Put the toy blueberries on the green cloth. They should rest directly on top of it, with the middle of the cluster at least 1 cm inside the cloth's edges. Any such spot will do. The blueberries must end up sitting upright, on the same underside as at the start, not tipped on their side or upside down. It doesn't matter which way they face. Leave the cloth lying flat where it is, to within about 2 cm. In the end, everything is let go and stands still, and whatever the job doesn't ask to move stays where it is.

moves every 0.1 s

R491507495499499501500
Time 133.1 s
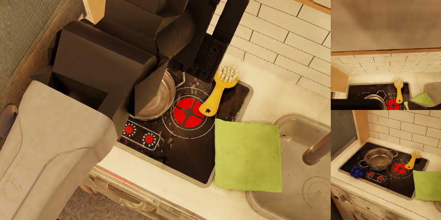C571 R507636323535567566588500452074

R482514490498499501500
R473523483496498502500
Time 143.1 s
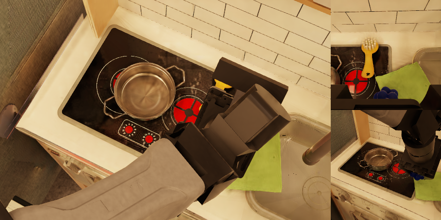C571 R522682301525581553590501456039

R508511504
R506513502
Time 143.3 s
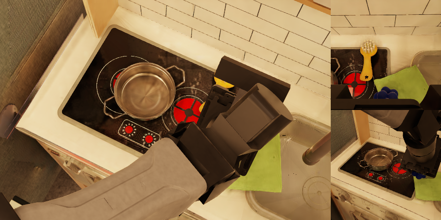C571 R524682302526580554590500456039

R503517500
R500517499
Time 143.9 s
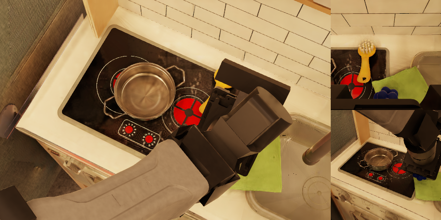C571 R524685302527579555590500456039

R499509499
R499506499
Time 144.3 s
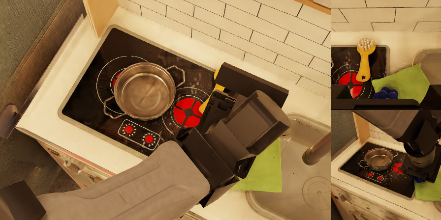C571 R524687302526580554590501456039

hold
hold
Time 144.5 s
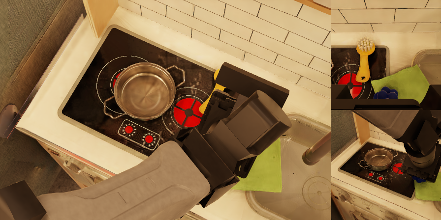C571 R524687302526580555590501456039

hold
R499500500499500500514
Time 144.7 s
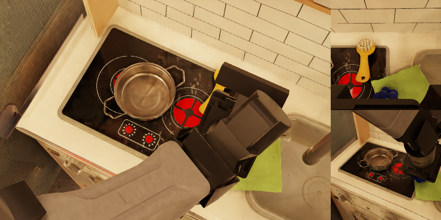C571 R524687302526580555590501456040

R499500500499500500512
R499500500499500500511
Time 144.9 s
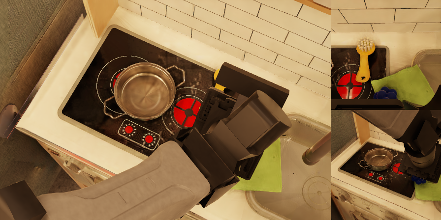C571 R524687302526580555590500456052

hold
hold
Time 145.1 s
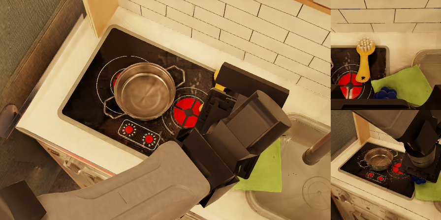C571 R524687302526580555590501456050

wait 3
R501492498
R501484498
R500471496
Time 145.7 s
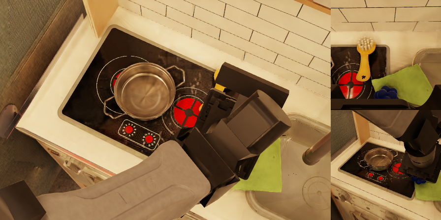C571 R524686302525580554590501456050

R500458496
R494445486501501499524
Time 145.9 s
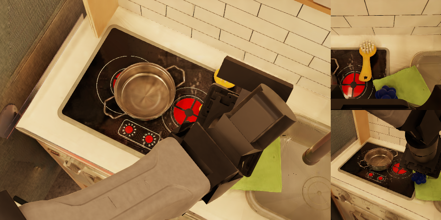C571 R524680302526580554590501456055

R487440476500500499524
R485458476499500501513
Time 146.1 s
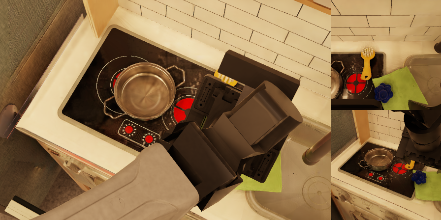C571 R525670299530578555589498455075

R485479484498499504500
R486496492498498506500
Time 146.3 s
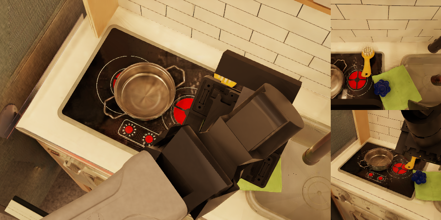C571 R524667297530578555589497454074

R488501495498498506500
R492498498500498504500
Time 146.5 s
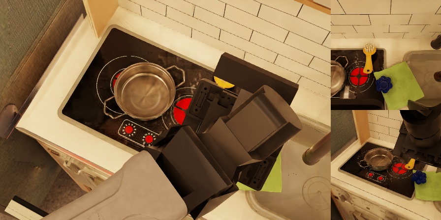C571 R522668296528580553589499455074

R495497499
R497496500
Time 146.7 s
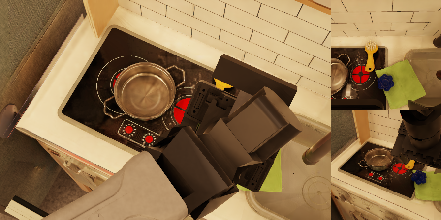C571 R521668295526580553590500456074

R499495501
R500496502
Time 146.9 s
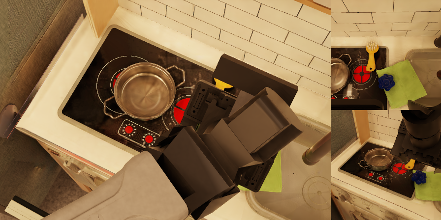C571 R521668295525580554590501456074

R500497501
R501499501
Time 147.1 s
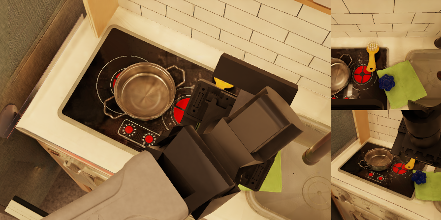C571 R521667296525580554590501456074

hold
hold
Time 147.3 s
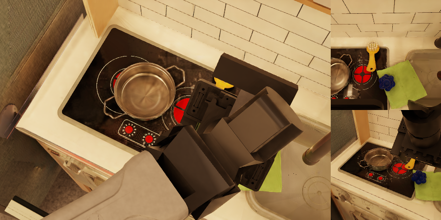C571 R521667296525580554590501456074

hold
hold
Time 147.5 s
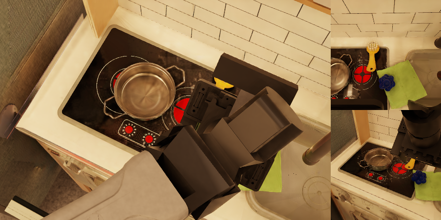C571 R521667296525580554590501456074

hold
hold
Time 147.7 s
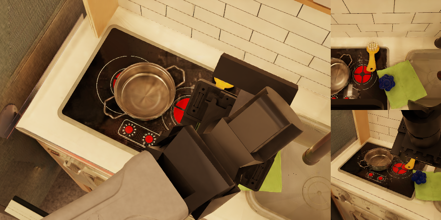C571 R521667296525580554590501456074

hold
hold
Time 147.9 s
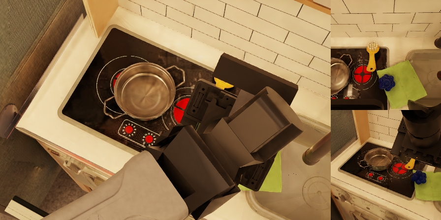C571 R521667296525580554590501456074

hold
hold
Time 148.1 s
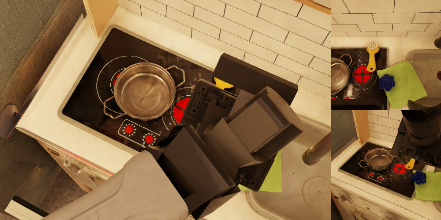C571 R521667296525580554590501456074

done
